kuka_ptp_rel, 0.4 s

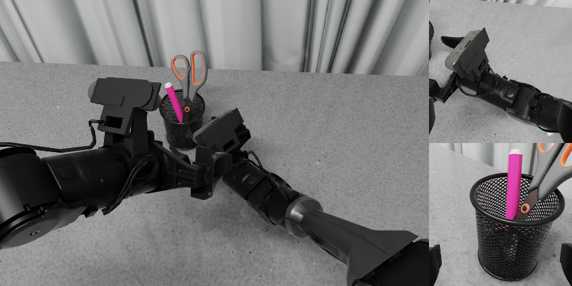R joints 34 108 -62 -17 -24 8, 432 11 77, 71 63 -33, 68 -74 5, 99. L joints -56 79 -89 15 52 -47, 263 3 274, 59 -52 -62, -38 -86 35, 99. Camera 8 -45 669, 57 3 -82, 5 -100 0

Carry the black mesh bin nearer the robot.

R: PTP_REL {A1 0.00, A2 -0.08, A3 -0.05, A4 -0.10, A5 0.13, A6 -0.52}
R: GRIP(99.6)
L: PTP_REL {A1 -0.26, A2 0.25, A3 -0.44, A4 0.23, A5 0.25, A6 -0.36}
L: GRIP(99.8)
